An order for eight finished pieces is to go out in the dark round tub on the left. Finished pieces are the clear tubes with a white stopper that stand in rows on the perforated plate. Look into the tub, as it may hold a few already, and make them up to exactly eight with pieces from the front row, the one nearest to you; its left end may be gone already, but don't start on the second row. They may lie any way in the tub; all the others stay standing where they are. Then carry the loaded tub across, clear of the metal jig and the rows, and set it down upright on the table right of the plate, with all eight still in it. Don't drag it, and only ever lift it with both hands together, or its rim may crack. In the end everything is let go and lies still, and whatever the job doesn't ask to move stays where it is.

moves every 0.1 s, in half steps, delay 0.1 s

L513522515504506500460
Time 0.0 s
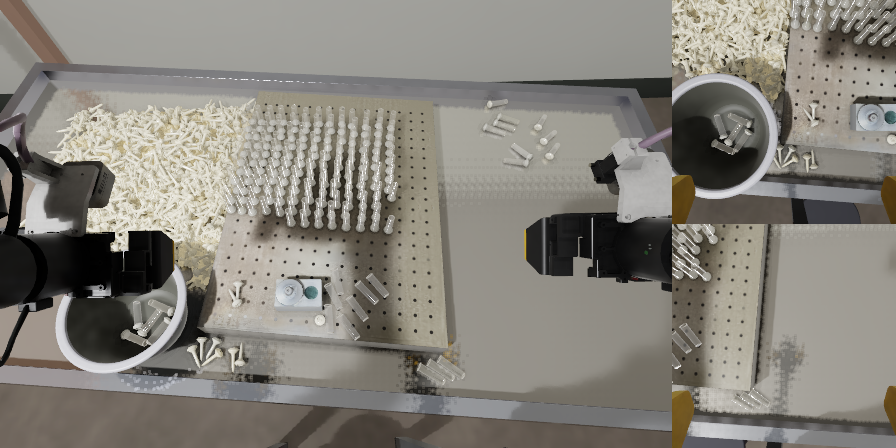C562 R575595299499587550600500503094 L440597295501588547600499500094

L526542531506512498460
L540556538508518498460
L544552536510520497471
L546548534512520495483
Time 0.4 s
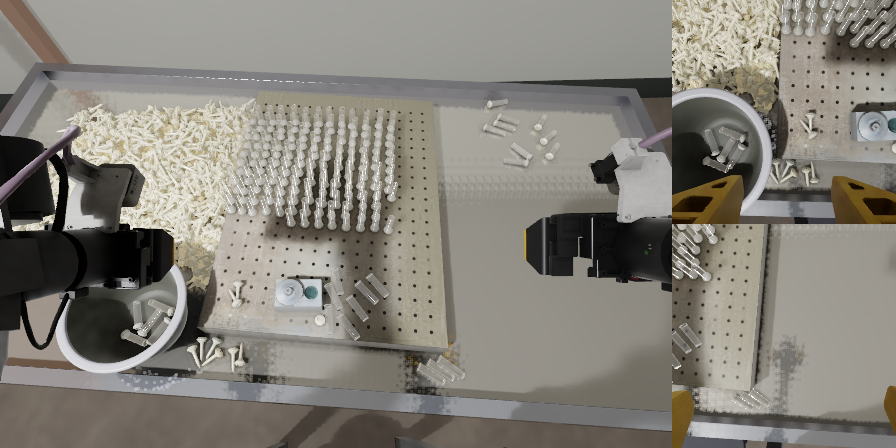C562 R575595299499587550600500503094 L443604300503587549600499495044

L548546536514522495500
L552548537514524495500
L552548535512524495500
L552548535512526495500
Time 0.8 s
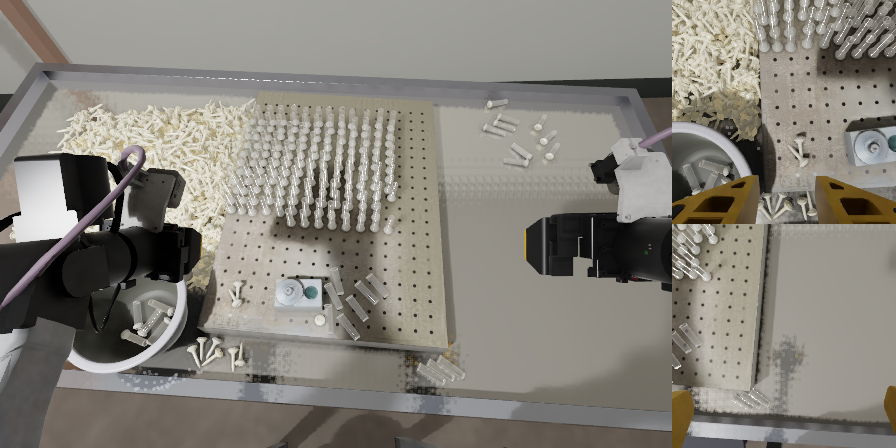C562 R575595299499587550600500503094 L449615308509584553599499486027

L550550539512526495500
L552558541508526494500
L552564541506528496500
L552564541506528496500
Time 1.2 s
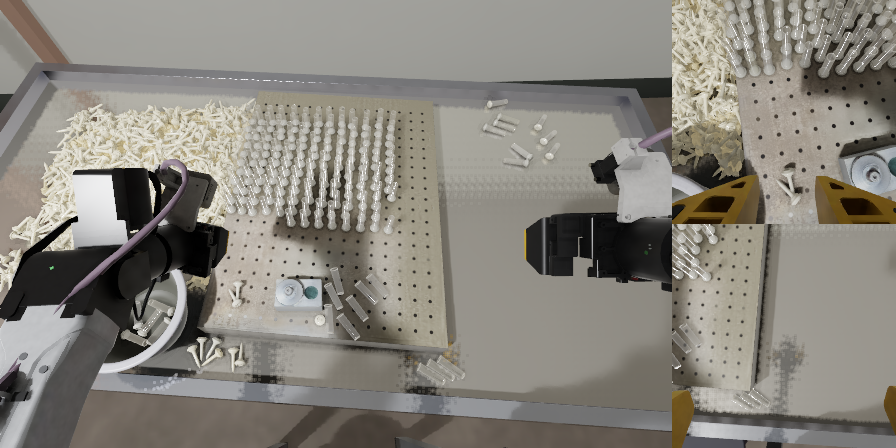C562 R575595299499587550600500503094 L456625316516579559597499475027

L550562541508528496500
L552562541508528494500
L552564541506528496500
L552564541506528496500
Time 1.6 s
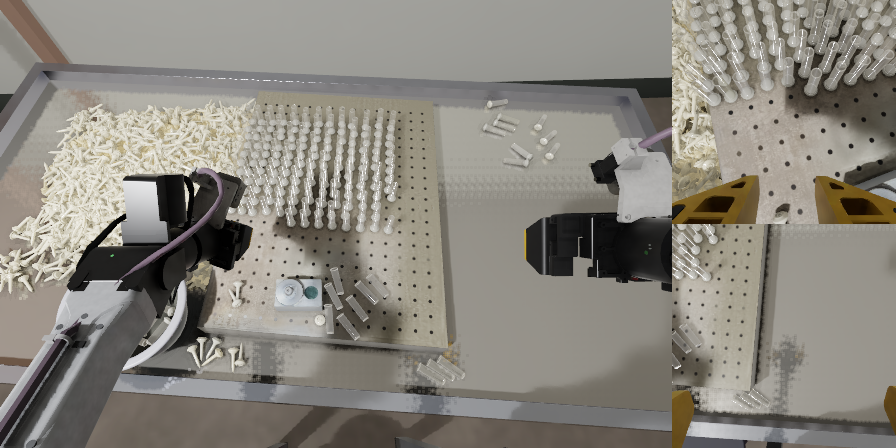C562 R575595299499587550600500503094 L463635324524576561593500464027

L552562541508528496500
L548558536504522496500
L543550530500516496500
L537540526500512498500
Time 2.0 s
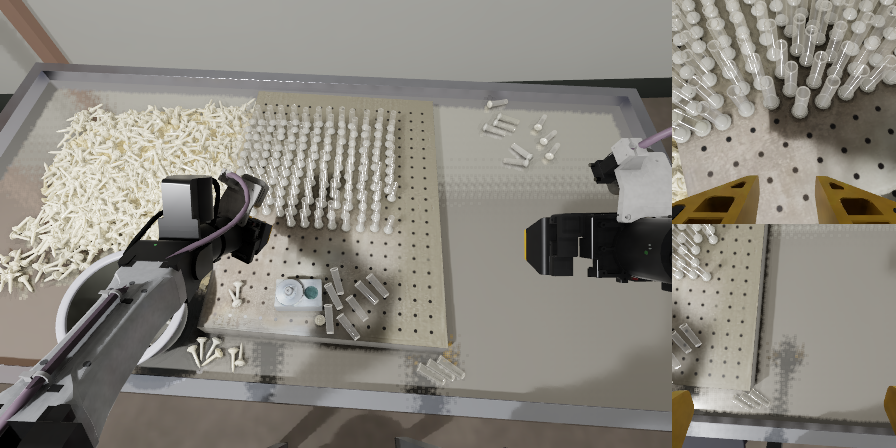C562 R575595299499587550600500503094 L469646332530573561589500455027

L527520519502508498500
L523512519502506498500
L521506523504504498500
L519508525504504498500
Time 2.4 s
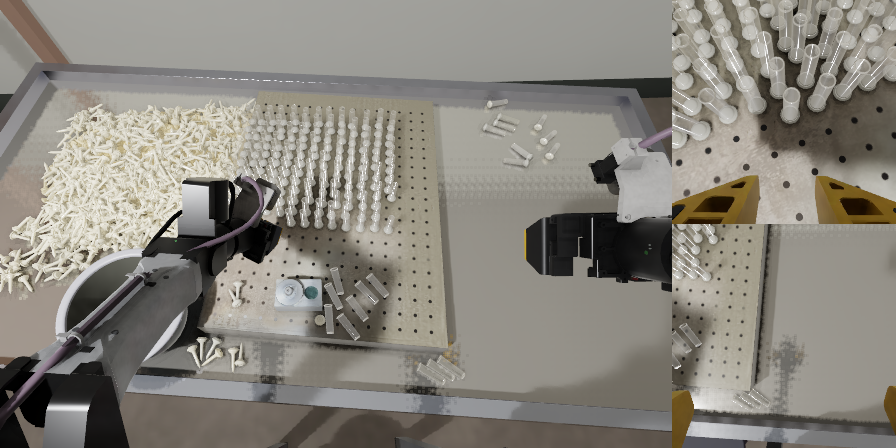C562 R575595299499587550600500503094 L472652334532574559588499453027

L517502527504502496500
L515496529506502498500
L516492531506502498500
L516488533508502498500
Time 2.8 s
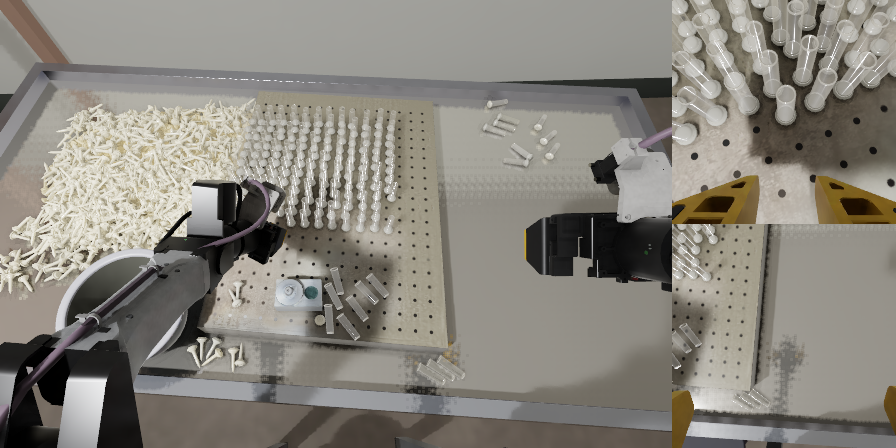C562 R575595299499587550600500503094 L474656334533575557588499452027

L514486535510500497500
L510482533510500499500
L509480526508500498500
L507478524508500498500
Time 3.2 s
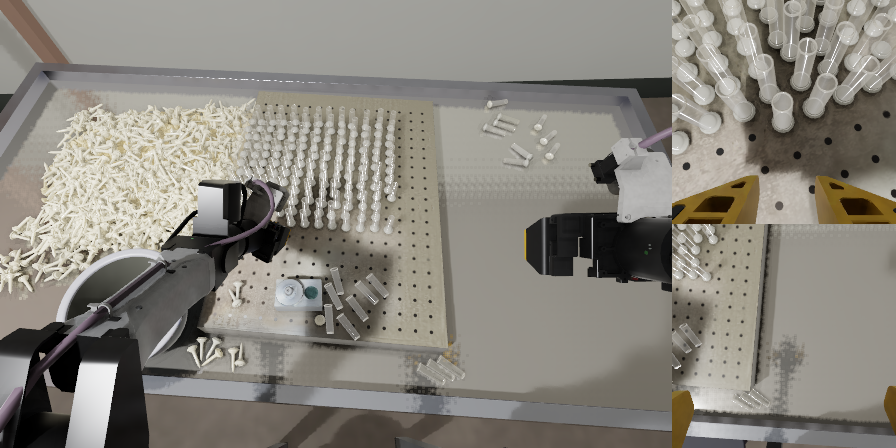C562 R575595299499587550600500503094 L475657336533575557587498451027

L507476524508500498500
L507476524508500498500
L507476524508500498500
L507480520506500498500
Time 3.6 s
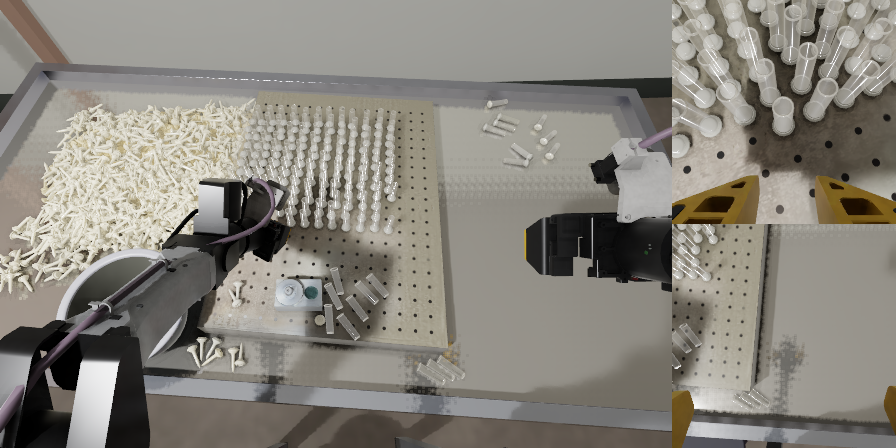C562 R575595299499587550600500503094 L475656337533574558587499451027

L503488512
L502496504
hold
hold
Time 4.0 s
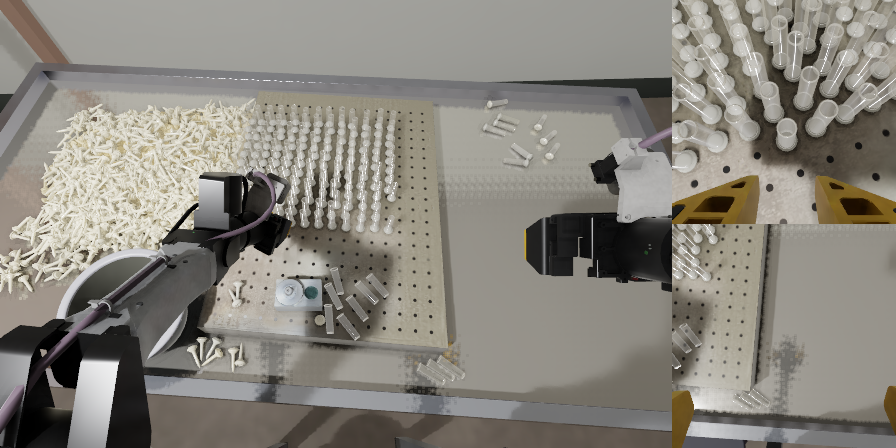C562 R575595299499587550600500503094 L476654339534573560587499451027

hold
L507514512
L511524521
L513530525
L511528519
L507518518
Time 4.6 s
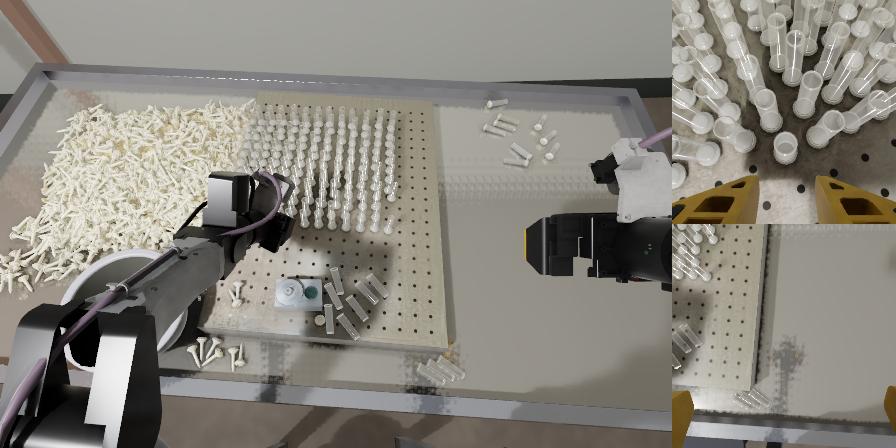C562 R575595299499587550600500503094 L478659342534573559587499451027

L507512516
L505510514
L505510512
L503512510
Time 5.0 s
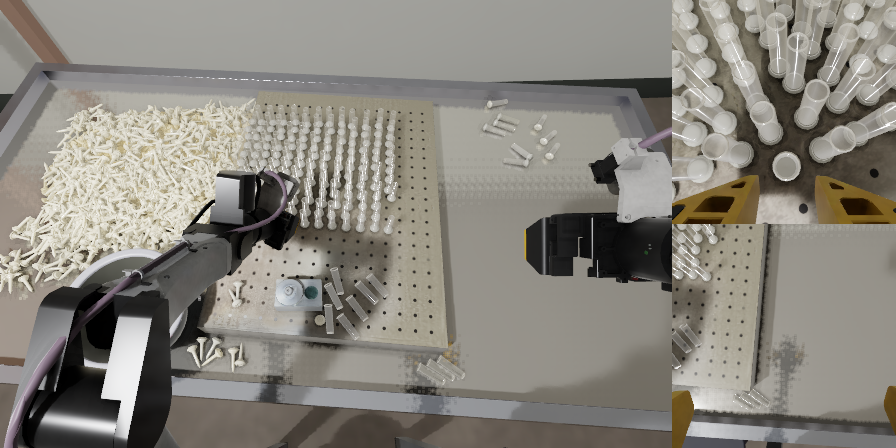C562 R575595299499587550600500503094 L479661344534573559587499451027

L503512510
L504508508
L502504506
hold
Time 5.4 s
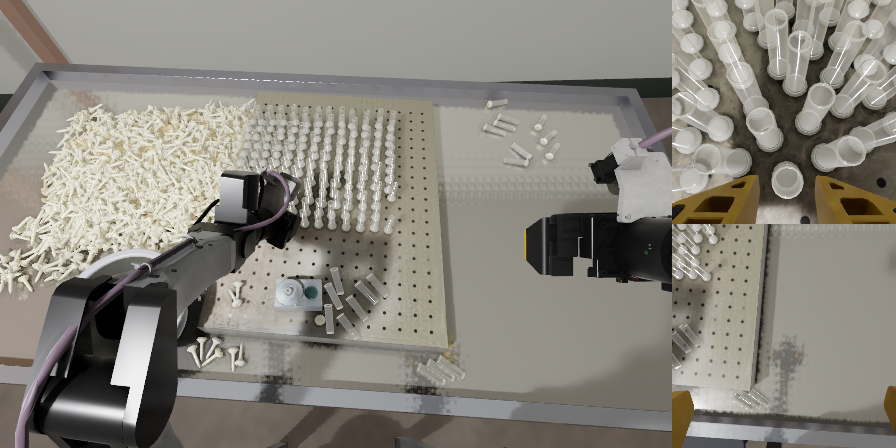C562 R575595299499587550600500503094 L480663346534573559587499451027

hold
hold
hold
L500500500502500500481
L500498500500500500481
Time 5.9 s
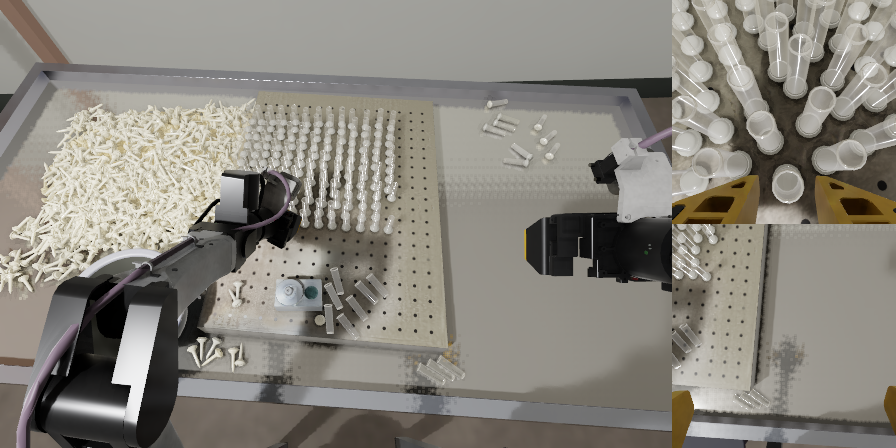C562 R575595299499587550600500503094 L480663346534573560587499451021

L498500498500500500493
hold
L496478494498500502495
L494456492498500500495
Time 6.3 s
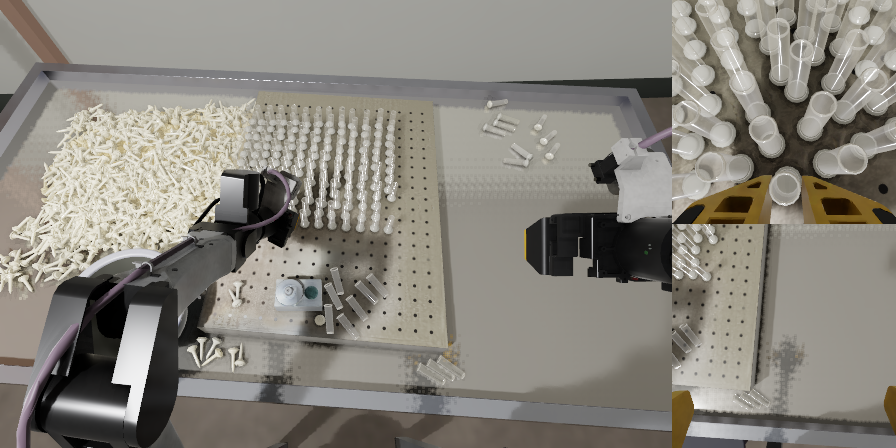C562 R575595299499587550600500503094 L480663346534573560587499451013

L473422481498502502504
L451388470500502504500
L439376471506506504490
L433378481510508505490
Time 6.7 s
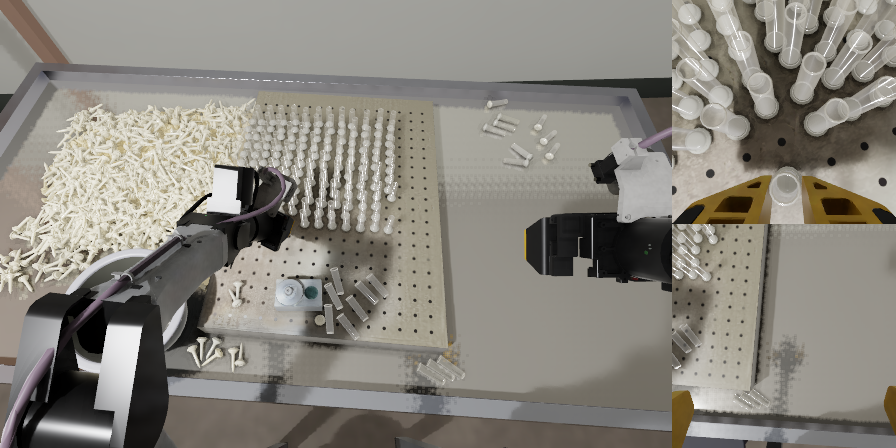C562 R575595299499587550600500503094 L476658340532580551588496452013

L435404473506512506504
L440426465502514506500
L438434463502514506500
L436432465504514506500
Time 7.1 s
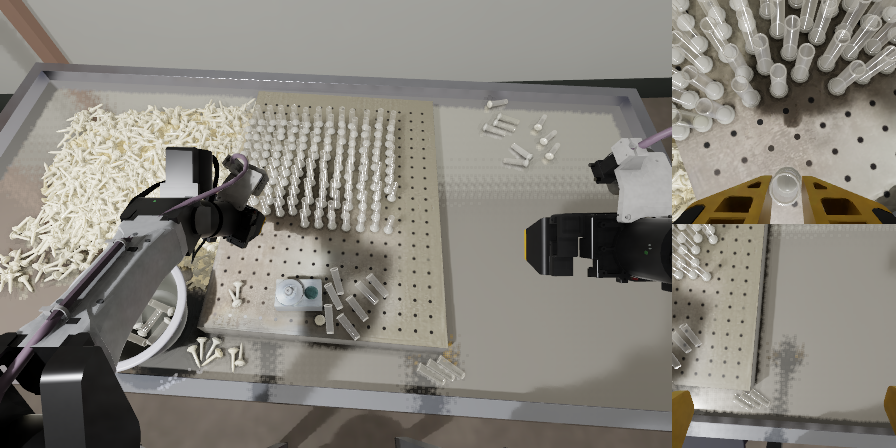C562 R575595299499587550600500503094 L464648335529584546588496452013

L434432465506514508500
L434436465506516508500
L434442463504516508500
L432446460504516508500
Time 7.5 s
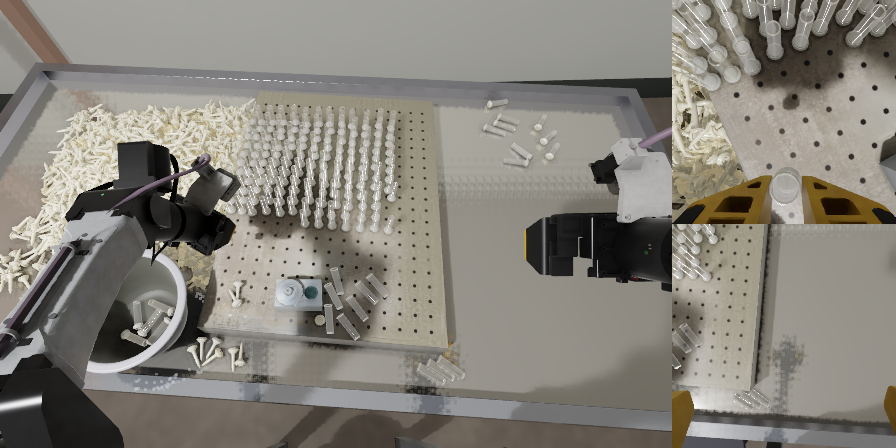C562 R575595299499587550600500503094 L452643328526588539586496450013

L432452460504516508500
L432454460504516508500
L432460460504516508500
L430466460504516508500
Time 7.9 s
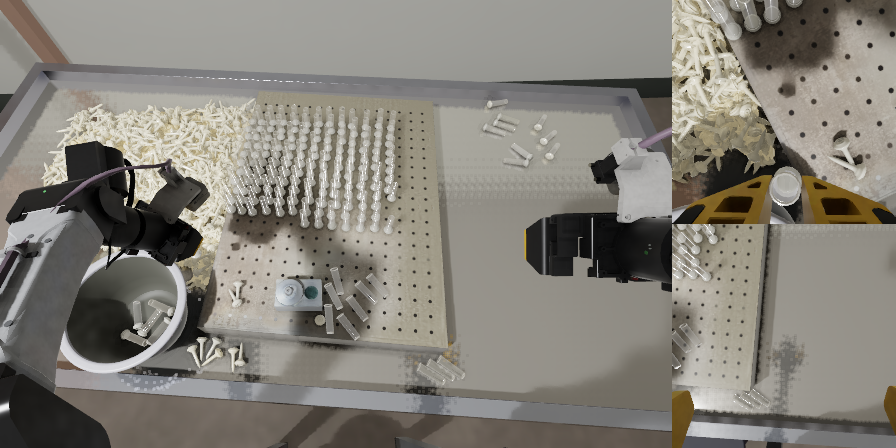C562 R575595299499587550600500503094 L440640320524592532585496447013

L430476458502516508500
L430484458500516508490
L430496460497516510490
L428508460495516510504
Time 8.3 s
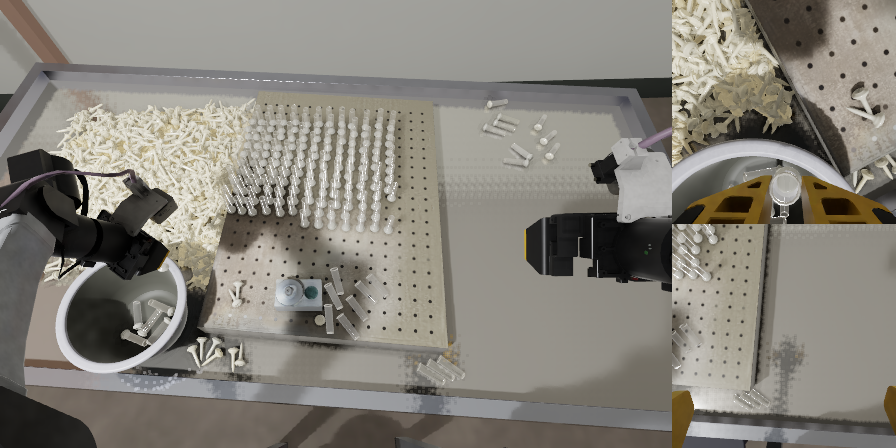C562 R575595299499587550600500503094 L428638313522593528583497445013

L430526458491514512500
L430538456489514511500
L440550459490512509500
L446562459488512507500
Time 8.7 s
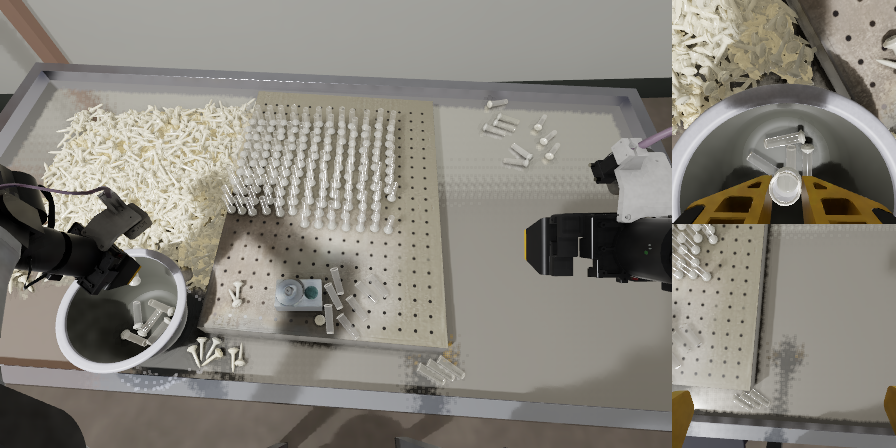C562 R575595299499587550600500503094 L417641308518596523581499442013

L462580462490510503500
L474594461492508500500
L488594465492506496500
L498584468492506496500
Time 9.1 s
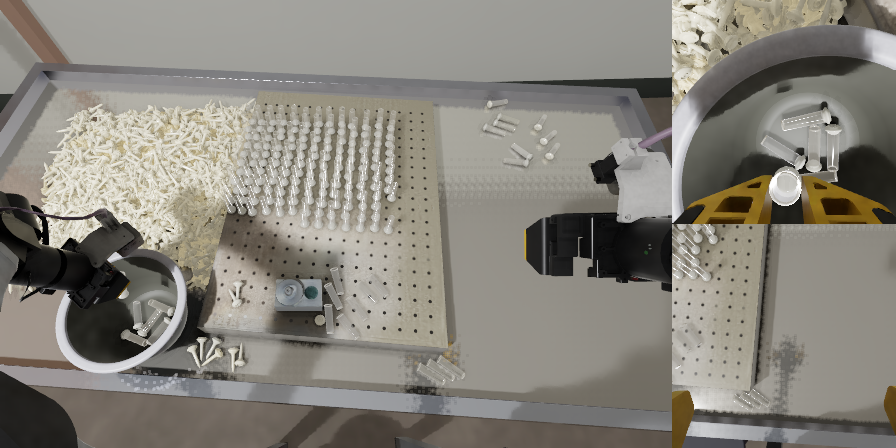C562 R575595299499587550600500503094 L409652305514597521580502439013

L503570474494504494500
L507550474494504494500
L505542476494502494500
L507540478496502496500
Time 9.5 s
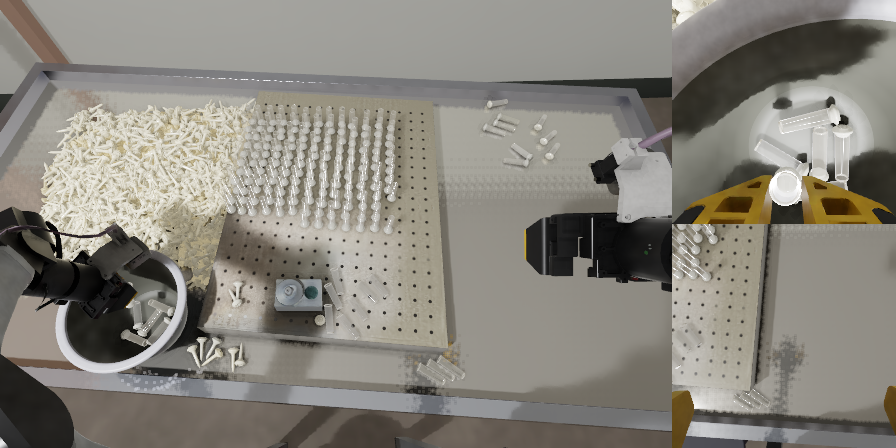C562 R575595299499587550600500503094 L408661304514597520579501438013

L507542478496502494500
L509542476494502494500
L509538478494502494500
L509536478494502494500
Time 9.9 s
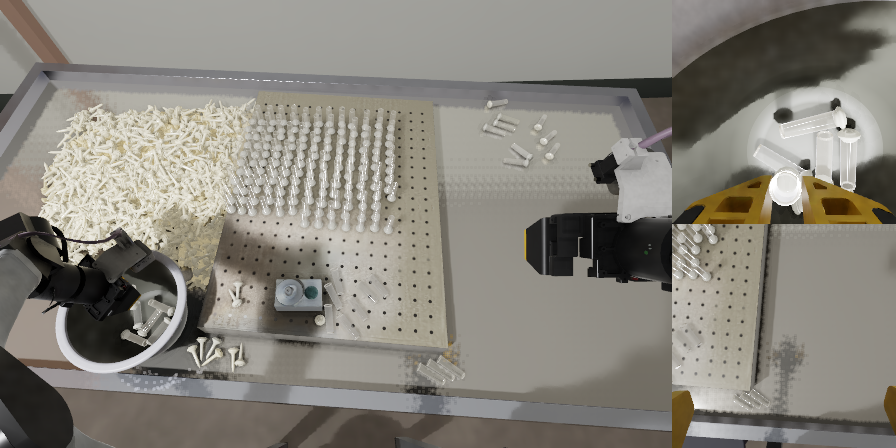C562 R575595299499587550600500503094 L408664304514597520579501438013

L509536476496502494500
L509536476496502494500
L511530477494502494500
L509524476494500494500
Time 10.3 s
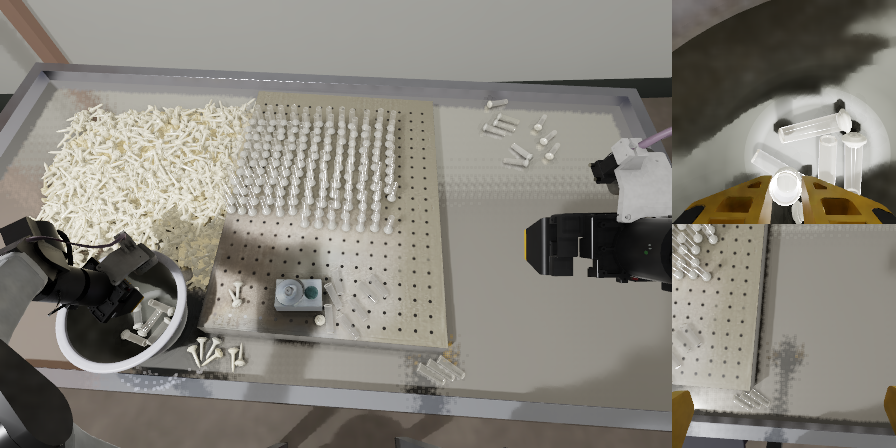C562 R575595299499587550600500503094 L408667304514597520578501438013

L509518478496500494500
L509516478496500494500
L509516478496500494500
L509516478496500494500
L507512484
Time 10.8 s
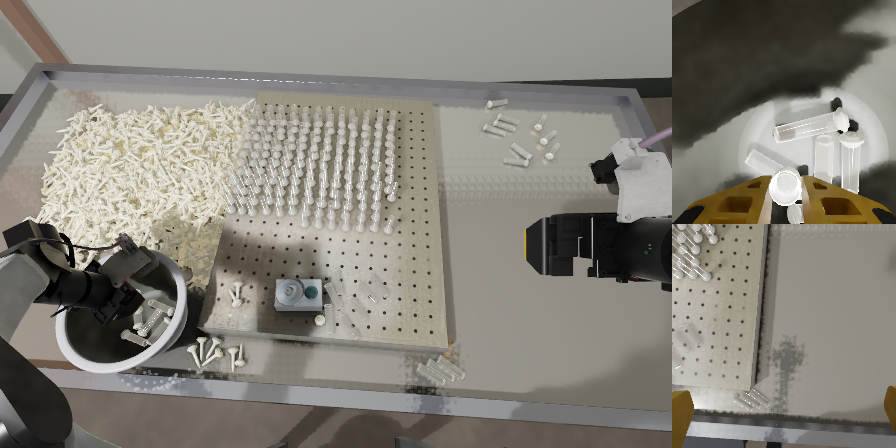C562 R575595299499587550600500503094 L408669303515597519579499438013

L506506492
L504502498
hold
hold
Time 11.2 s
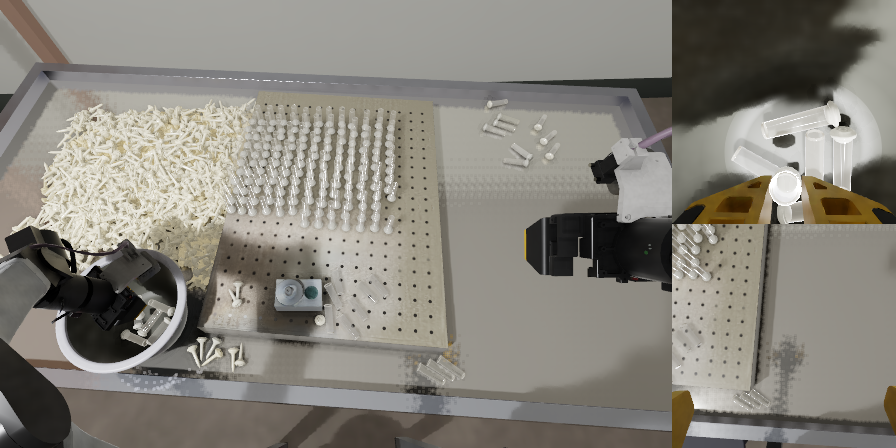C562 R575595299499587550600500503094 L409670301516597517578498438013

hold
hold
hold
hold
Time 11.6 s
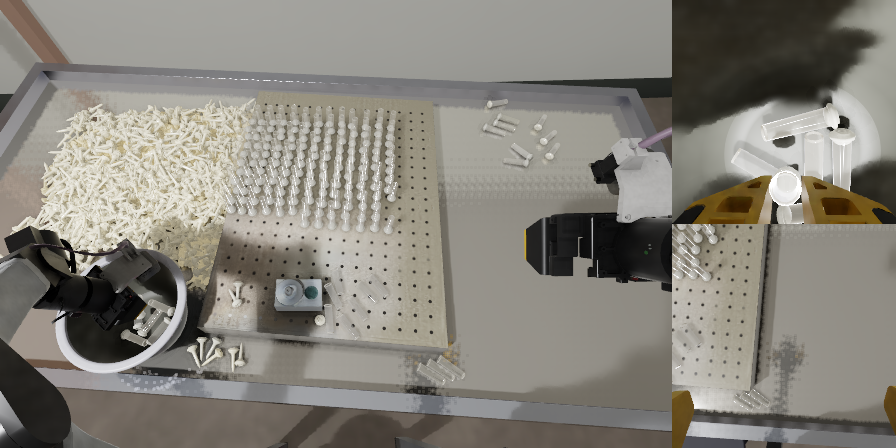C562 R575595299499587550600500503094 L409670301517597518578498438013

hold
L500498500500500502514
L500498500500500502514
L504470502500500502509
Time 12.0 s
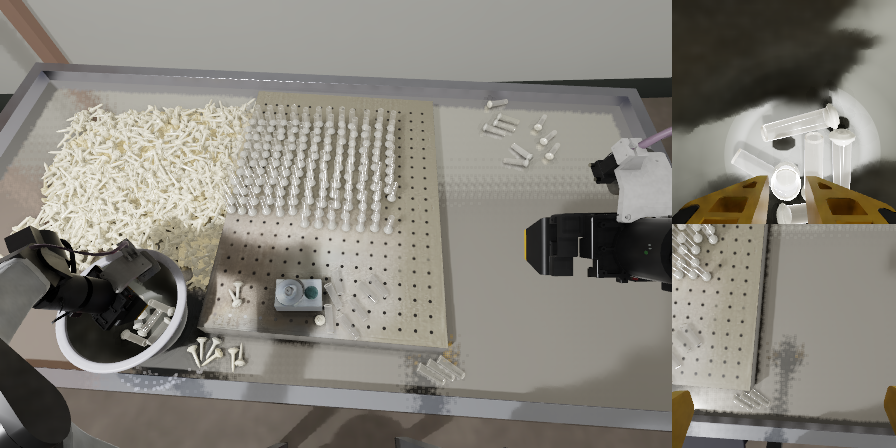C562 R575595299499587550600500503094 L409670301517597518578498438021

L508444502
L529406517504500500500
L540370544516500505500
L551370561524500503500
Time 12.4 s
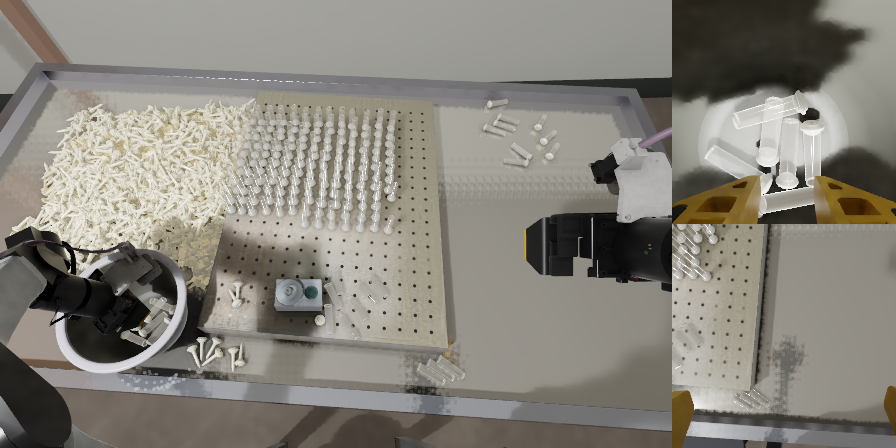C562 R575595299499587550600500503094 L413666298521597513578491438026

L561390561528498497500
L569420552524496491500
L576434546523494489500
L582440546521496489500
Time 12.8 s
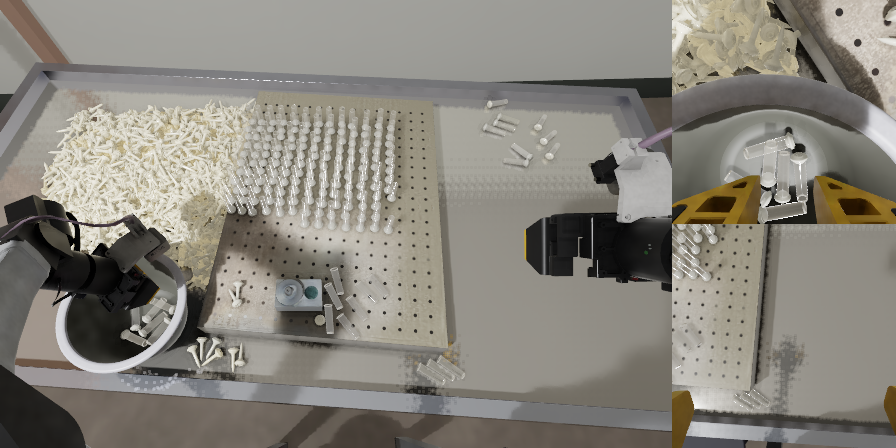C562 R575595299499587550600500503094 L422653306523595522577496436026

L584448544521494487500
L588460539519494485500
L590468535517494483500
L590472533517494483500
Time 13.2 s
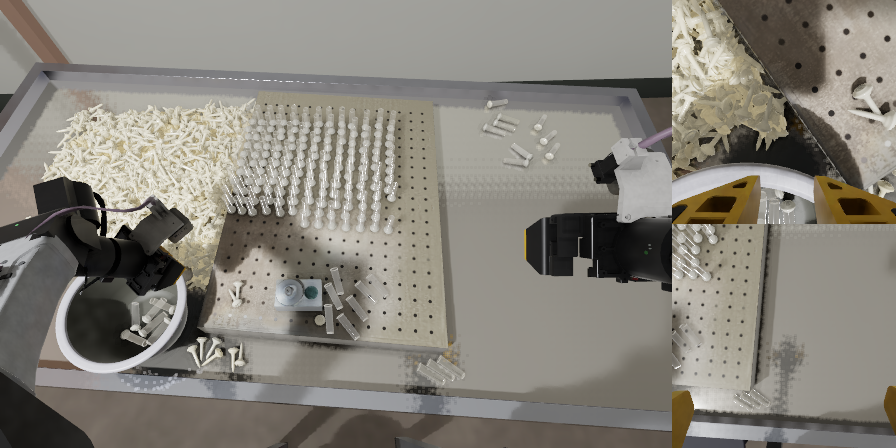C562 R575595299499587550600500503094 L434648313527591532576499436026

L590474533517494483500
L591476531515494483500
L590478533513494483500
L588482533513496483500
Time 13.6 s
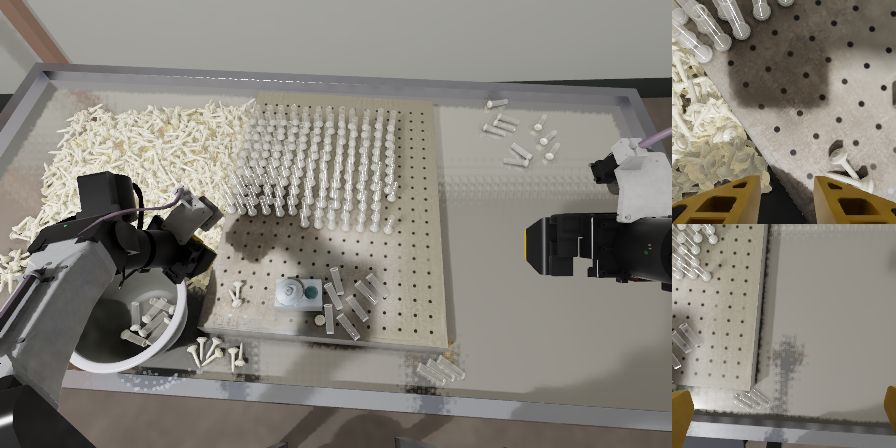C562 R575595299499587550600500503094 L447647320533585540576501435026

L588486533513496483500
L587490530513494483500
L587496530511494483500
L583502530509494482500
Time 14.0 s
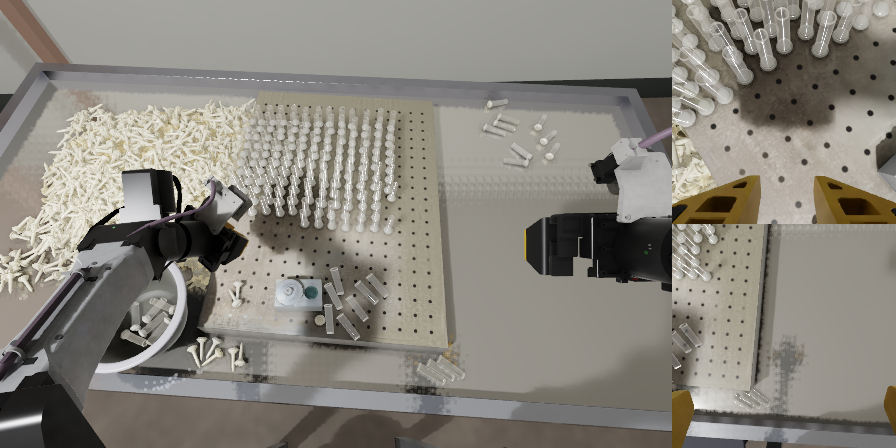C562 R575595299499587550600500503094 L459647326538579547576502435026

L580510532507494482500
L573522530499494486500
L563532523493494490500
L549528523492494496500
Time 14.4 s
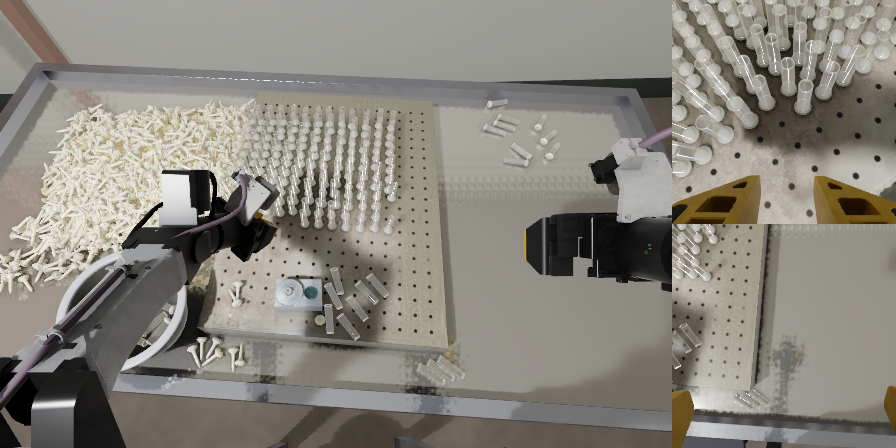C562 R575595299499587550600500503094 L473648333545572554576502435026

L529512519496494500500
L521502523498494500500
L518494531502494502500
L520492537504494502500
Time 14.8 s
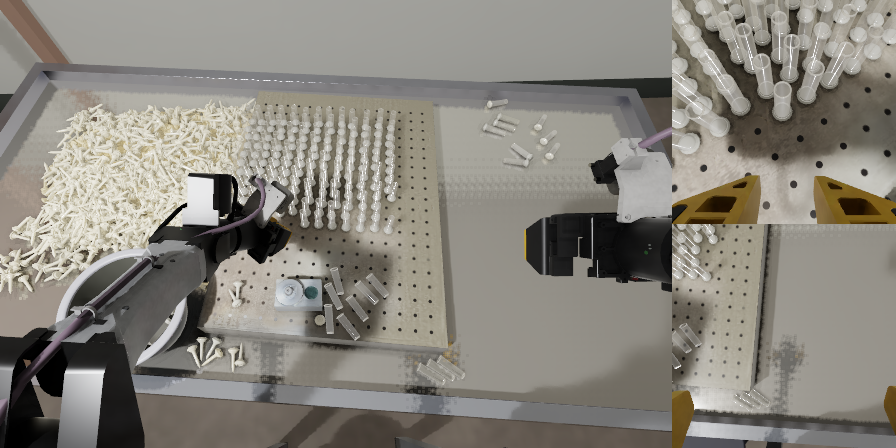C562 R575595299499587550600500503094 L478653334546574550576497435026

L520488537506494502500
L516486535508494502500
L516484535508494502500
L516486535506496502500
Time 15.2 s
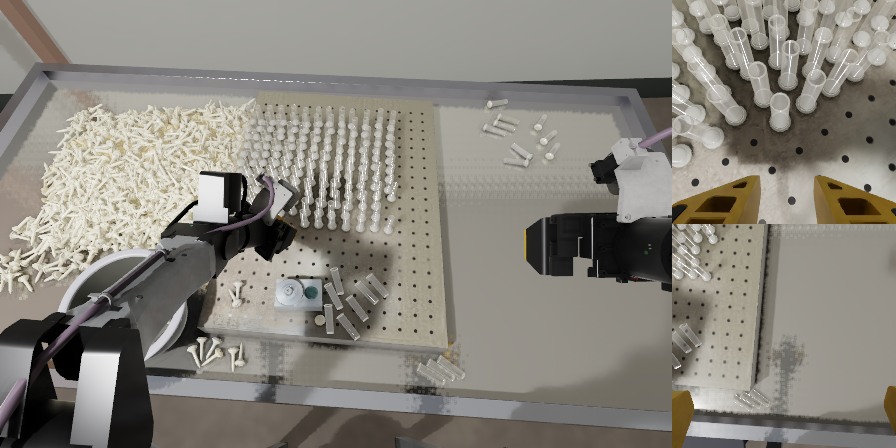C562 R575595299499587550600500503094 L480655336546574550576497435026

L518486535506496502500
L512484531506496502500
L511480525506496502500
L507478524506496502500
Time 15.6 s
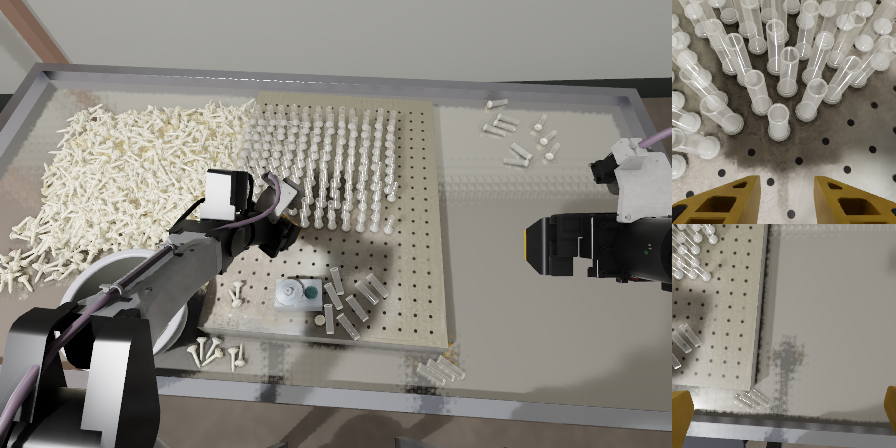C562 R575595299499587550600500503094 L482656337545574550576497435026

L507478524508496502500
L507478522506496502500
L507480520506496502500
L505484516506496500500
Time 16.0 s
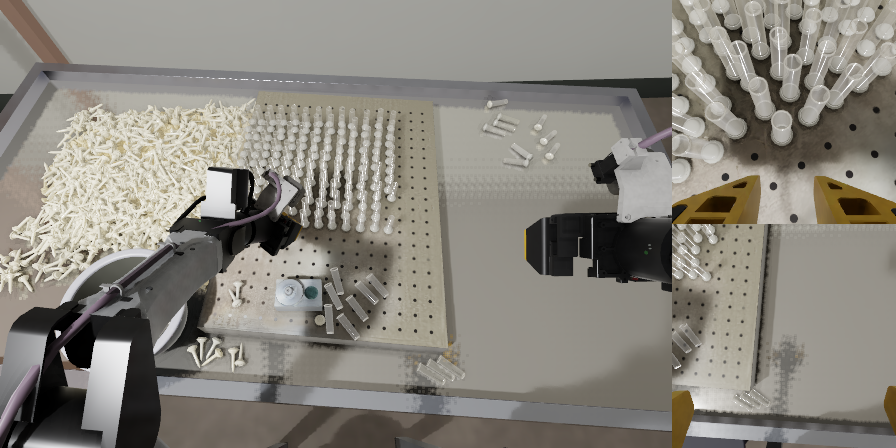C562 R575595299499587550600500503094 L482655339545573551577498436026

L502492508
L500498504
hold
hold
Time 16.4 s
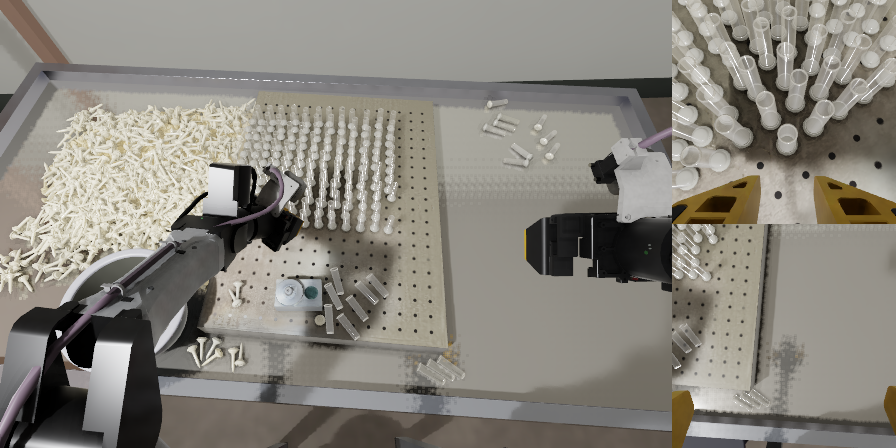C562 R575595299499587550600500503094 L483654340544573553578499437026

hold
hold
hold
L508514508
L513526515
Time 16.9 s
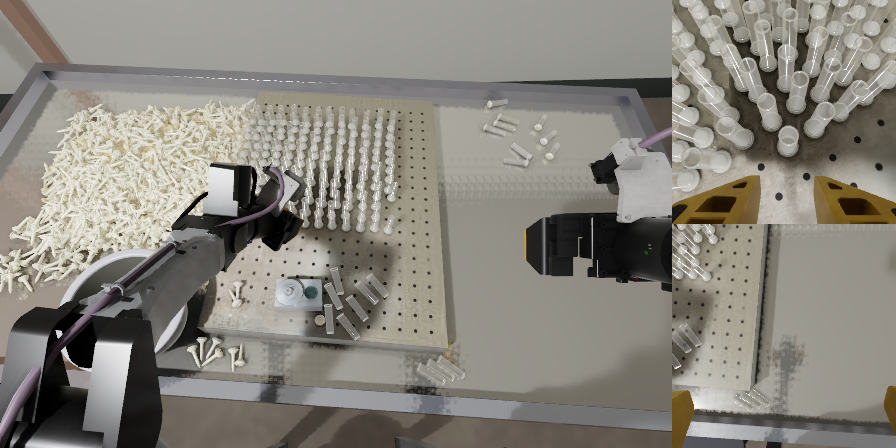C562 R575595299499587550600500503094 L483654340544572554578500437026

L515536517
L513534513
L509524512
L507514512
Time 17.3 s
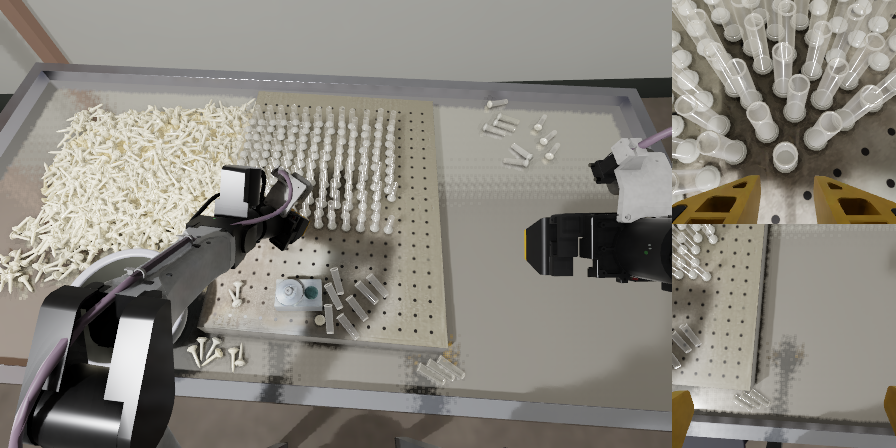C562 R575595299499587550600500503094 L485659343544572553577499436026

L505512510
L505514510
L505516510
L506518508
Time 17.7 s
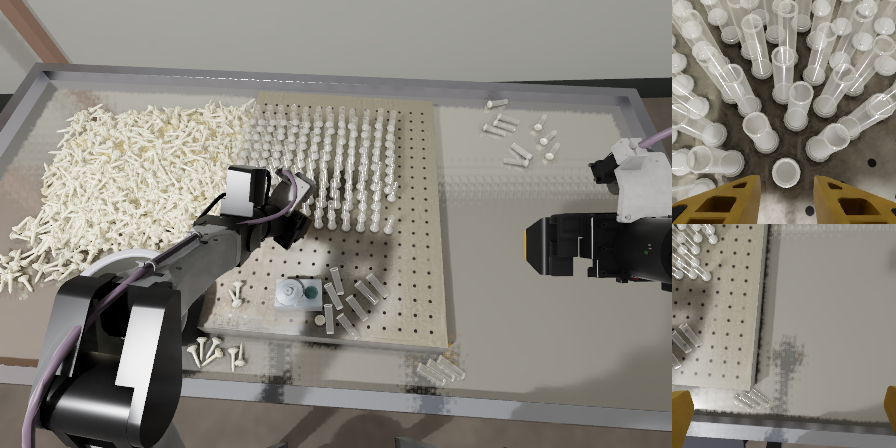C562 R575595299499587550600500503094 L487661345544572553577499437026

L504512506
L500506502
hold
hold
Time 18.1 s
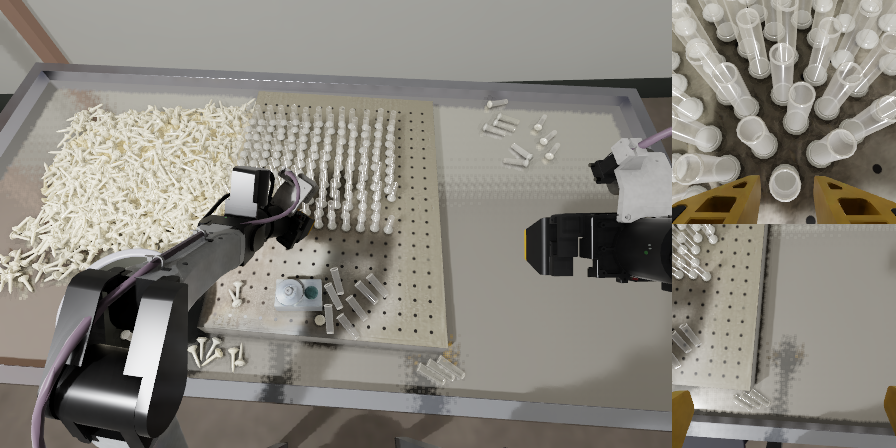C562 R575595299499587550600500503094 L487663345544572553577499437026

hold
L498500502500500500482
L500500502500500500482
L500500502500500500492
L498500500498500500495
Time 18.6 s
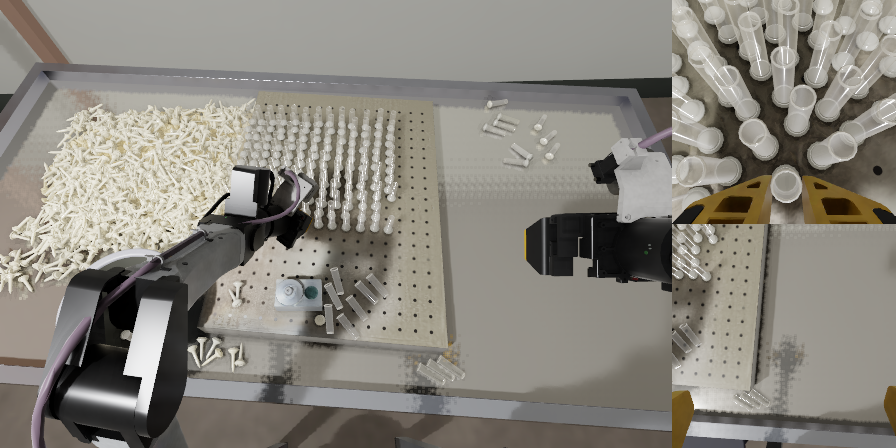C562 R575595299499587550600500503094 L487663346544572553577499437014

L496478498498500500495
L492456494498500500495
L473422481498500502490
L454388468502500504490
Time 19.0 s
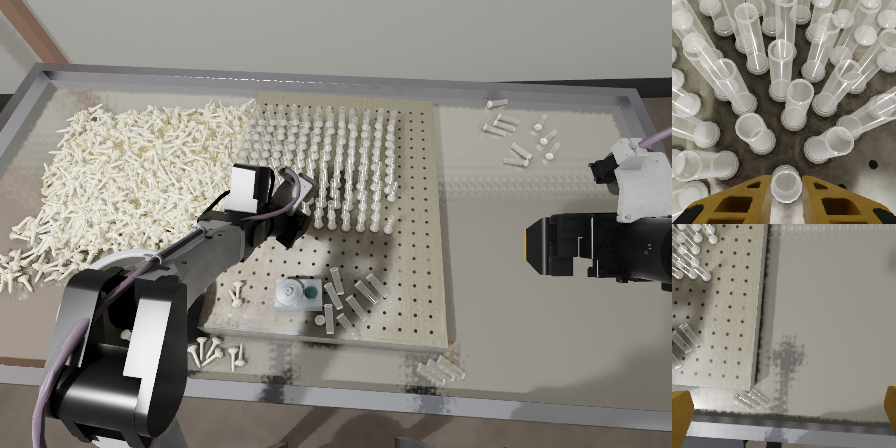C562 R575595299499587550600500503094 L487663344543576549577496437014

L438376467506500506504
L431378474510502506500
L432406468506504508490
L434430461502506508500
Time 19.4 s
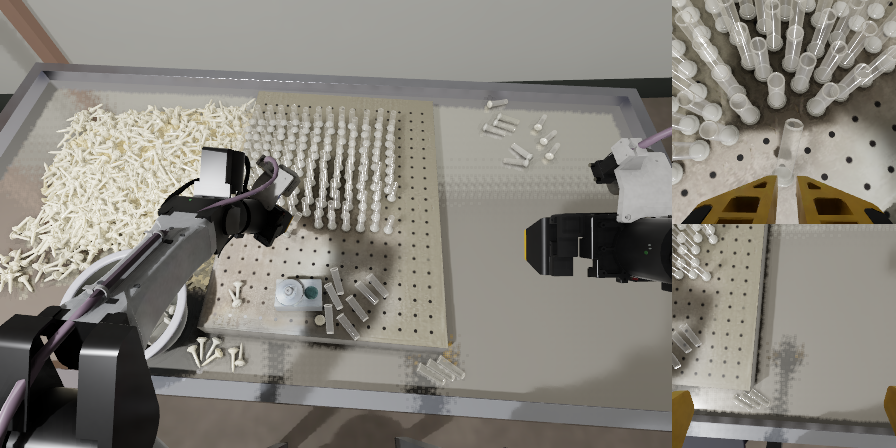C562 R575595299499587550600500503094 L478650337539580545579496439005

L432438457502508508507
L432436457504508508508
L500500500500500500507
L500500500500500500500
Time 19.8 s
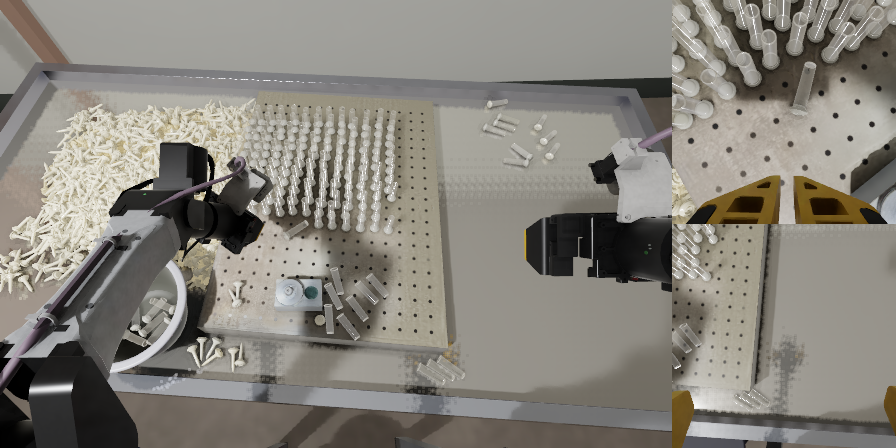C562 R575595299499587550600500503094 L467646331535585539580495440005

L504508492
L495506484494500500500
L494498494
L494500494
